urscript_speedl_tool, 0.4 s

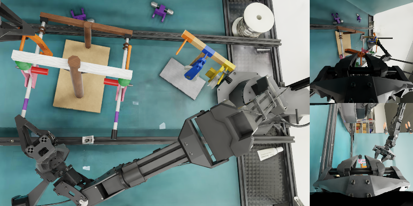R -148 629 86, -70 0 71, 0 -100 0, 25. L -137 517 245, 82 54 17, 56 -83 -6, 26. Camera 758, 22 95 22, 98 -22 0

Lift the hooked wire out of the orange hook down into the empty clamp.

speedl(in_tool([0.000, 0.000, 0.001, 0.00, 0.00, 0.00]), a=5) # right
rq_move(173) # right
speedl(in_tool([0.001, 0.000, 0.000, 0.00, 0.00, 0.00]), a=5) # left
rq_move(208) # left
